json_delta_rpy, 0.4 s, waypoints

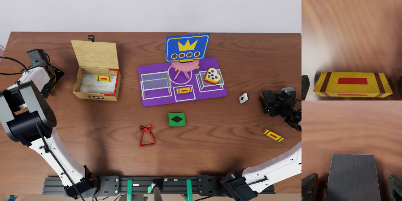R 377 -528 13, 84 22 -50, 25 -97 -1, 74. L 436 511 23, 21 45 -87, 90 -43 0, 93. Camera 67 36 793, 35 -1 -94, 0 -100 1

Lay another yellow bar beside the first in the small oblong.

{"right": {"position": {"x": 0.5, "y": -1.0, "z": 0.0}, "rotation": {"roll": -0.1, "pitch": 0.1, "yaw": -0.3}, "grip": 0.33}, "left": {"position": {"x": 0.4, "y": -0.3, "z": -0.1}, "rotation": {"roll": -0.1, "pitch": 0.0, "yaw": -0.1}, "grip": 0.54}}
